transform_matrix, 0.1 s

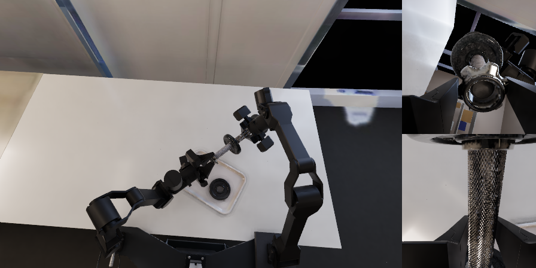R 434 -176 149, 13 25 -96, -72 -64 -26, 20. L 315 -47 150, 65 -76 -2, 28 22 93, 42. Camera 58 -8 914, 43 2 -90, 7 -100 1
right matrix: 0.683 -0.719 0.128 0.434 -0.724 -0.644 0.246 -0.176 -0.095 -0.261 -0.961 0.149; gripper: 0.020
left matrix: 0.705 0.284 0.650 0.315 0.611 0.223 -0.760 -0.047 -0.361 0.932 -0.016 0.150; gripper: 0.042

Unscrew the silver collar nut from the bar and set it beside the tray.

right matrix: 0.683 -0.719 0.128 0.434 -0.724 -0.644 0.247 -0.176 -0.095 -0.261 -0.961 0.149; gripper: 0.000
left matrix: 0.489 0.601 0.632 0.314 0.407 0.483 -0.775 -0.047 -0.771 0.637 -0.009 0.151; gripper: 0.000
